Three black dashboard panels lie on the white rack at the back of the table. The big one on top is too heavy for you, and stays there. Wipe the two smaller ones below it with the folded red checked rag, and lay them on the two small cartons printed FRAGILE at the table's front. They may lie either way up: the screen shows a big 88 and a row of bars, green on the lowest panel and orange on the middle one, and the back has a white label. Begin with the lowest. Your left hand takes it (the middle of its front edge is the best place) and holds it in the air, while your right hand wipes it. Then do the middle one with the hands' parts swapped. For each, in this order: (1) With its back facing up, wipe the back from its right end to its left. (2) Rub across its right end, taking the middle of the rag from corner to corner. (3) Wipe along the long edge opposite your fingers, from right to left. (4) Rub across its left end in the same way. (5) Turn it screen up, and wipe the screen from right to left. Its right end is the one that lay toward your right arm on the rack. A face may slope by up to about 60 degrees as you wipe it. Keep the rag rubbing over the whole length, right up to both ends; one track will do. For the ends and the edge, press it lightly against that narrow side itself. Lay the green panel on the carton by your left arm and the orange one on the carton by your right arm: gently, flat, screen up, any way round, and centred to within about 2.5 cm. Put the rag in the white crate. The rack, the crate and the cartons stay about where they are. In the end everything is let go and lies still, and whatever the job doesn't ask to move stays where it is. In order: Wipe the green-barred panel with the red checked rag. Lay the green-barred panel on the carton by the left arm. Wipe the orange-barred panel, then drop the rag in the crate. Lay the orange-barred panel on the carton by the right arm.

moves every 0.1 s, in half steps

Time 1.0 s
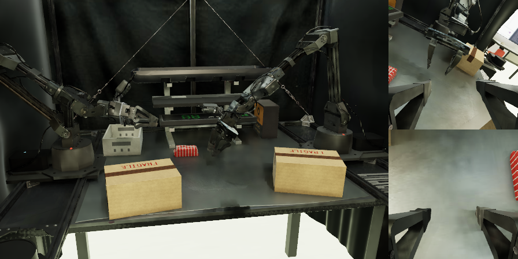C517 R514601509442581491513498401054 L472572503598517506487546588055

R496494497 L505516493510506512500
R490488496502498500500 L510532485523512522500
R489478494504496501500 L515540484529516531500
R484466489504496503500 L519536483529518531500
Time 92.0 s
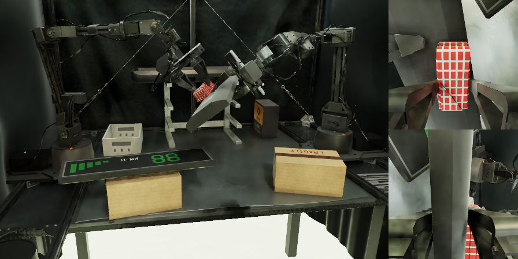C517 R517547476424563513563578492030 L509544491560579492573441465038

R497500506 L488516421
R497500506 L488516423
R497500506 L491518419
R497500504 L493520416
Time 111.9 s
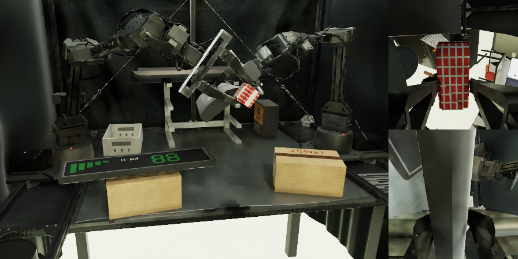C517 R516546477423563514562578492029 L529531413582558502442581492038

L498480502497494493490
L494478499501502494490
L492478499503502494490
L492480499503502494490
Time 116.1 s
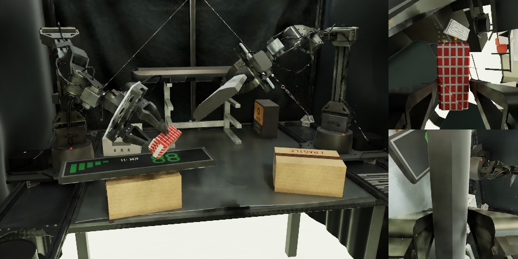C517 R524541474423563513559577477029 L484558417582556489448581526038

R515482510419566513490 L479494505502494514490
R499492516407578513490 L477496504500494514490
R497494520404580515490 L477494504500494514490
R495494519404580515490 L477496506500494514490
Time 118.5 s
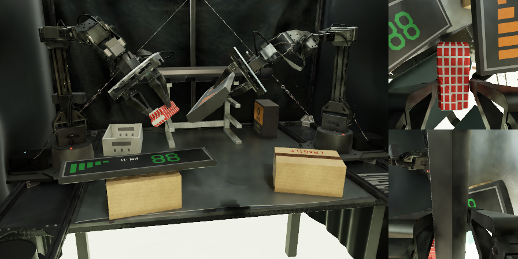C517 R517542475422562509439422511029 L484546433561579497424560523038

R491520521509502495490 L544500501
R491518521509504497490 L540504502
R491520521509504495490 L533506499
R493516517509502497490 L527514496495490505490
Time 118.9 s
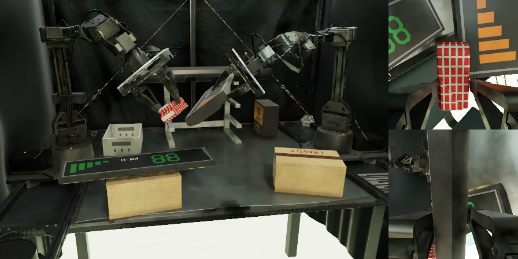C517 R516544477423563511438422510029 L489544434561579497423560522038

R496508512 L525520496491484507490
R499502504 L523524494489480508490
L519522495493486507490
L519514495491484509490
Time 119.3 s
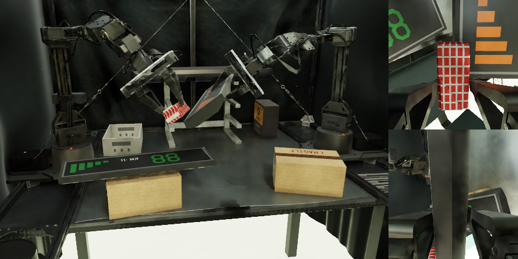C517 R516545478423563512438422509029 L491546434560580497421559514038

L521506495486478510490
L519508497491480509490
L515512496495488505490
L511516496499494504490
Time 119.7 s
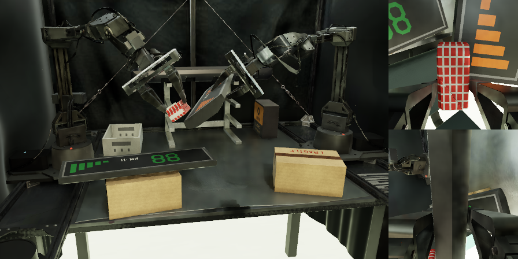C517 R515545478423563512438422508029 L492544434558582497418558504038

L511516496499494504490
L511514498499496504490
L511514498
L508510499
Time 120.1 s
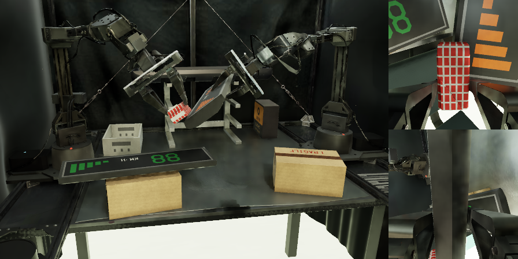C517 R515545478423563513438422508029 L493546433557582498418557502038

L504508499
L502504498
hold
hold
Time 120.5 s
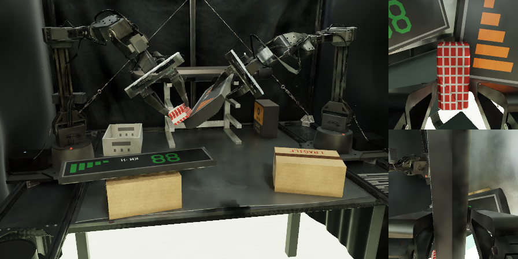C517 R515545478423563513438422508029 L494546433556583498417556502038

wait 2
L518492491498488500490
L537484482496478497490
L530484501498482498490
L513488518500492498490
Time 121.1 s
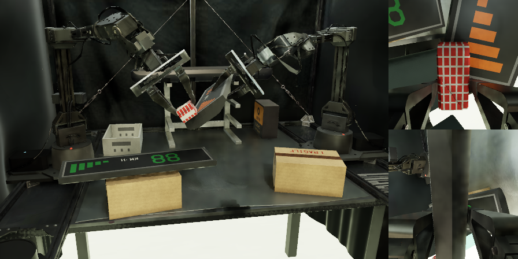C517 R516545478423563512437422507029 L498545432557582502418557493038

L508492548
L507492568
L511498585
L510502589
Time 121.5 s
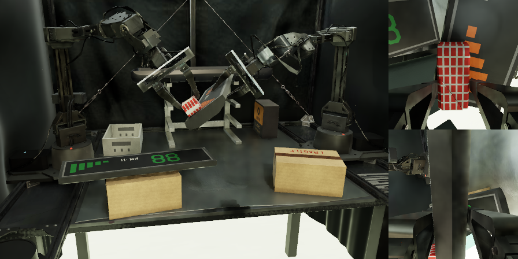C517 R516545478423563512437422508029 L500544441557582502419557492038

L506504576
L506506574
L508510576
L510512575
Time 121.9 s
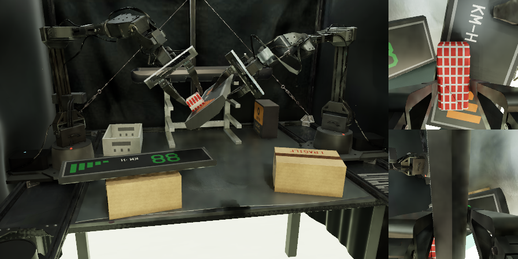C517 R516545478423563512437423508029 L503544456558581502419558492038

L512514577
L509512581
L510512577
L510512579
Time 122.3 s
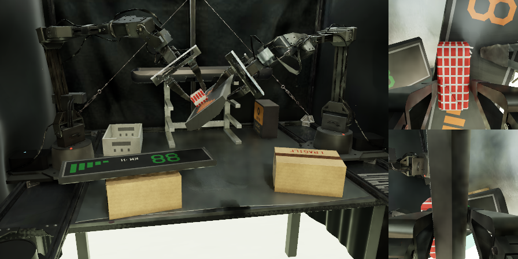C517 R516545478424563513437423508029 L505544468558581502419558492038

L507512580
L508514576
L512518579
R500496502 L514520579
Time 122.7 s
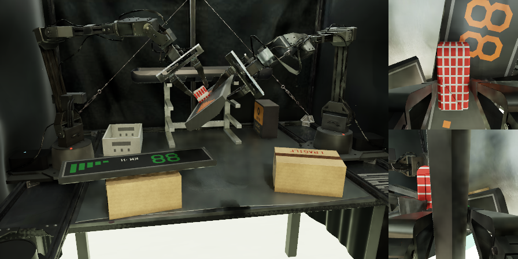C517 R516545478424564513437423508029 L507543479559581502419559493038

R500496500 L512520577
R498496502 L514518577
L517516582
R498494500 L521512584
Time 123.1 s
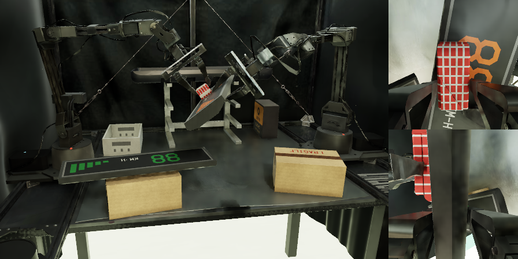C517 R516546478424564513437423509029 L509543493558581501419558494038

L525506585
R500496498 L526500579
R500496498 L522500575
L522500577
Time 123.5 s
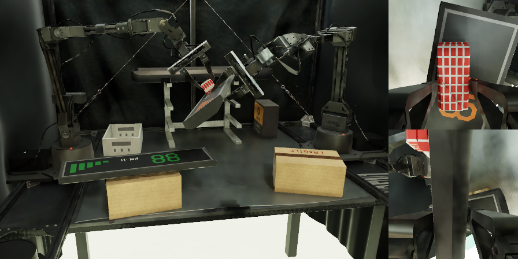C517 R516545478424563513437423509030 L513542506558581502419558493038

L526500577
L525498571
L523496573
L527498573
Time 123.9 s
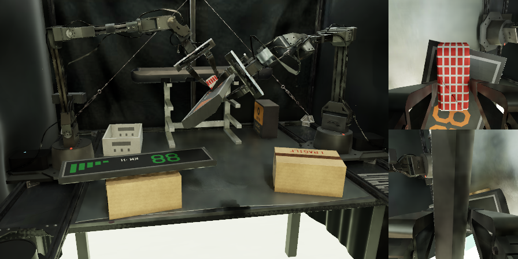C517 R515545478423563513437422508030 L518541519557582503418557493038

L518502552
L514500537
L512498528
L488468524
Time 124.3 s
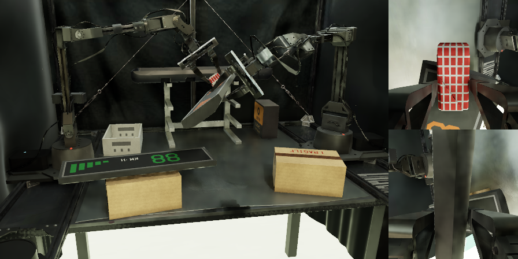C517 R515545478423563513437422508030 L520540527557582503418557492038

L464440523
L453448515
L457464505
L466482499
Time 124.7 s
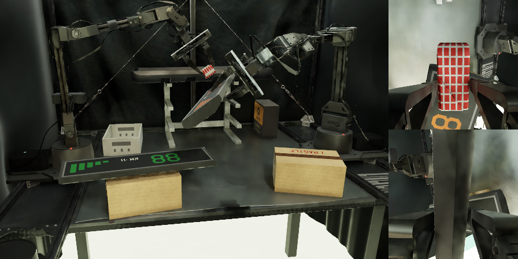C517 R515545478423563513438422507030 L514534530557582503418557492038

L470498495
L474500498
L478500498
L482502497
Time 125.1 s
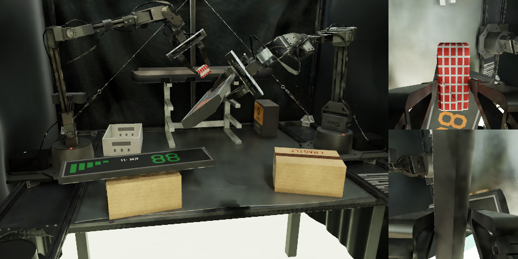C517 R515545478423563513437422508030 L510534530557582503418557492038

L483504495
L482502497
L486504498
L490504496
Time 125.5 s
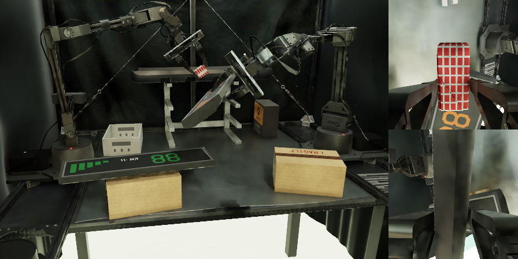C517 R516545478424563513437423508030 L508534531557582503418557492038

L495504495
L499506494
L501508494
L500500500500500500490
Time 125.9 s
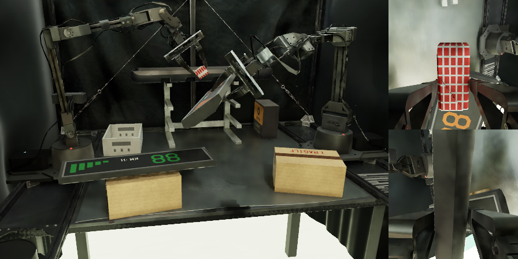C517 R516545478424563513437422508030 L508535531557582503418557492038

L500500500
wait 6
R506500499500496498490 L490502500
R510500500501490496490 L479504503502498502490
R521504497501482492490 L462510508501496506490
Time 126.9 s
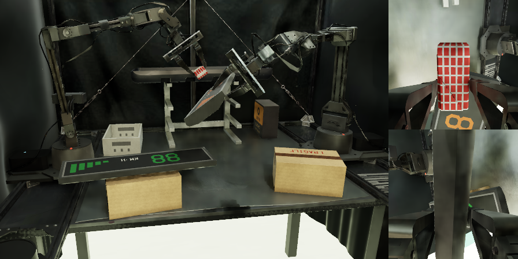C517 R517544477423564509437423506030 L506535531556583504418556491038

R529512499502478488490 L450514508501494508490
R536518502505474485490 L435518512500492510490
R540520504505472485490 L427520513502492512490
R543522509503470484490 L421524516502490512490
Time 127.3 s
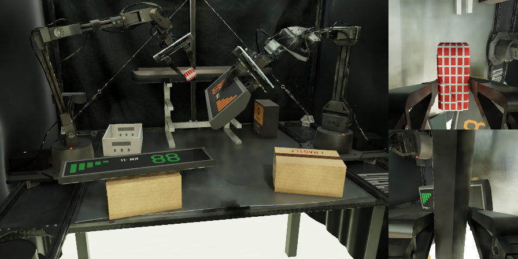C517 R523543475427569497432427493030 L496537533552585507415552488038

R547524508503468484490 L417528515502490514490
R533522507502478490490 L442522511502492511490
R534522503500478490490 L442524511502492511490
R542526503502472488490 L431530511502490512490
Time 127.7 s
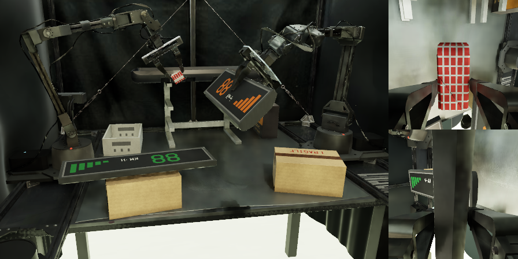C517 R531543475433572485430431480030 L485540535546588511413548485038

R534524503502478490490 L438526510500492512490
R536526504499478492490 L435530512502490512490
R544530503500472490490 L427536513502490514490
R540528504500474490490 L435532512502490512490
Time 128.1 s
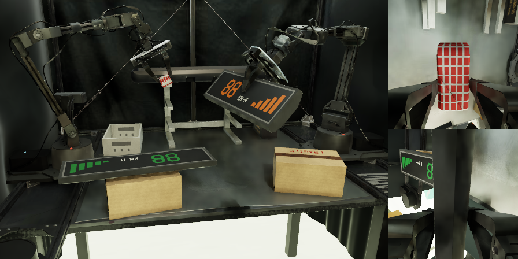C517 R538544475439574474433433468030 L474543538541590515412543480038

R540528502497476491490 L433532513502490514490
R546530501497472491490 L427538513503490517490
R542530501497476491490 L433536512502490514490
R542530501495474493490 L433538513504490515490
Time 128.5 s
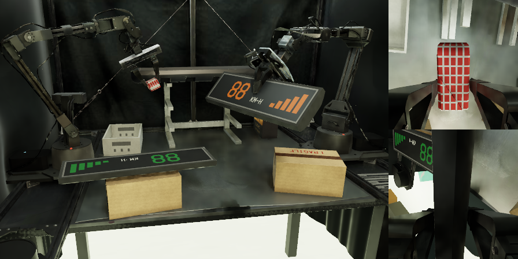C517 R547545475446575462438434457030 L463547540534592520411538475038

R549534500495470493490 L427542515503490517490
R540530500495476493490 L435540512501492516490
R543532499493476493490 L435542514501490516490
R549536498493472495490 L431548515503488519490
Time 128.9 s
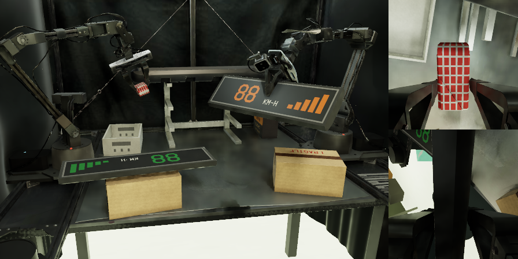C517 R555547475454574451448433447030 L452552543526594524410532470038

R541534498493478495490 L442544511501490516490
R543536499493478495490 L441546513501492518490
R549540498493472495490 L435554514501490520490
R539536498493480495490 L447548512499492518490
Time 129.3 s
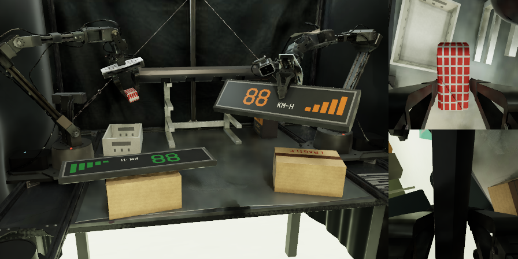C517 R564549474462571441460430441030 L442558545516595528410525465038

R541540497491478494490 L449550514501492518490
R552544494489472494490 L445562517501494520490
R535538496491482492490 L458548511499496516490
R535538496489482492490 L461552514497496518490
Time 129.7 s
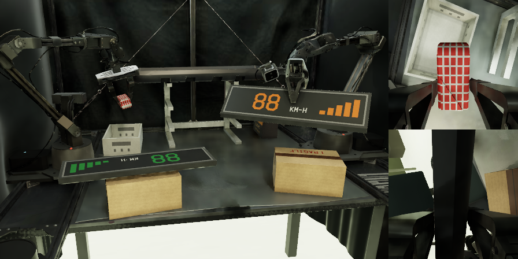C517 R572552474470568433472426438030 L435565548507595529410519462038

R543546495488476496490 L461564516497496520490
R549554496486474498490 L462580522496496524490
R548556494485476495490 L466584525496498524490
R541560495485480493490 L474588524497498520490
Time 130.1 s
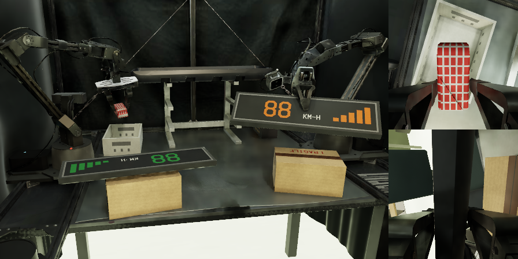C517 R580558473480562424488422439030 L430575552497595530409509460038

R537562494485482493490 L478590525495498517490
R529566495487488492490 L484594514494498511490
R523568496489492490490 L488596502495498507490
R512554498492498487490 L491566494497500506490
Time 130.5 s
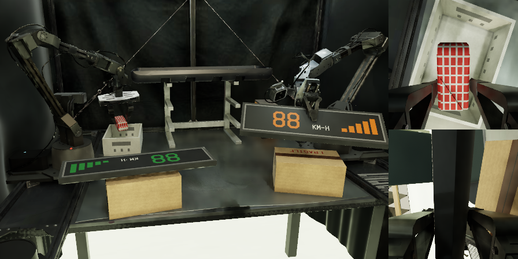C517 R586566473487557419498418443030 L429589556493595529409505459038

R502554500494504487490 L491560491497500506490
R500558502496506487490 L491562491497502506490
R500560502498506486490 L491562491
R498552502498506486490 L491554491
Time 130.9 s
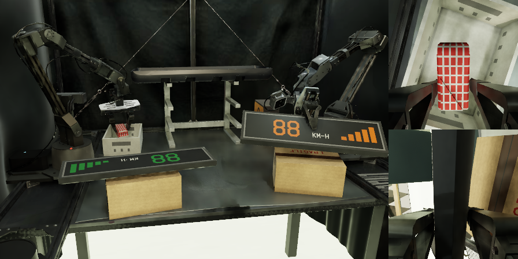C517 R586572473487556418499417444030 L429597556492595529409505459038

R500546502498506486490 L491546491
R499540504498506486490 L491542491
R501538504498506486490 L492536489
R502536502498506488490 L492532489
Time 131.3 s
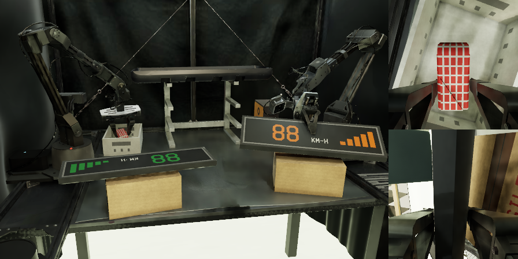C517 R586575473487556418498417444030 L429602556492595529409505459038

R502534502498506488490 L492530489
R502532502498506486490 L490530488495500505490
R503532505498506486490 L492530489495500503490
R501530504498506488490 L492526489
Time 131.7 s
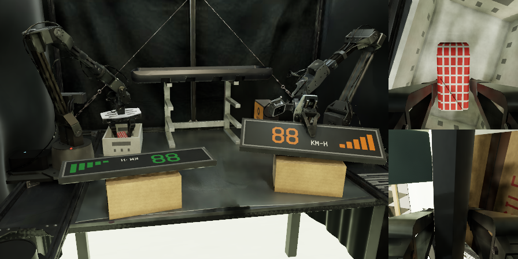C517 R586577473487556418498417444030 L430605557492595529409505459038

R502526502498506488490 L490518488
R502524502498506488490 L490514486495500505490
R504522503500504486490 L488514486495500505490
R504522503500504486490 L488512488
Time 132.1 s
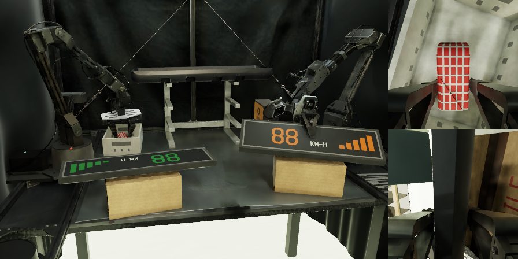C517 R586578473487556418498417444030 L430606556492595529409505459038

R504522503498504486490 L490512488
R502516502498504489490 L491510491
R502508502499502494490 L495506493
R502504500 L496504497
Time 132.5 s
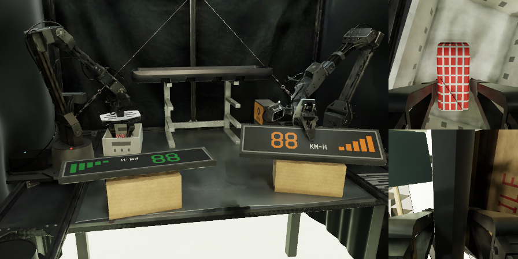C517 R586580474488556418493417444030 L429607555491596528409503459038

hold
hold
hold
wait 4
R500500500500500500525 L500498500502500500518
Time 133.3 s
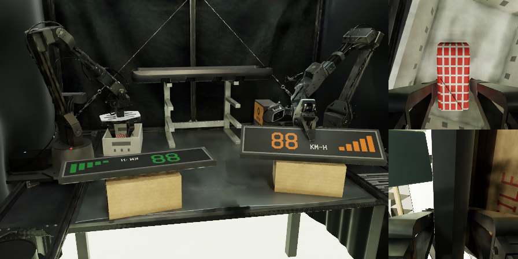C517 R586580474488556418492417444031 L428607555490596527409502459038

R500500500500500500525 L500498500502500500518
R500500500500500500521 L500500498500500500515
L504498501
L504498501
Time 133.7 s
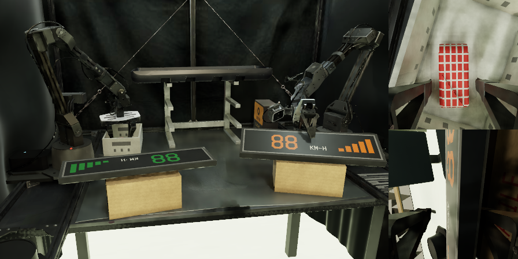C517 R586580474488556418492417445054 L428607555490596527409502459054

hold
hold
R502498511 L502486500
R503498519 L502470500
R505494531 L502444502
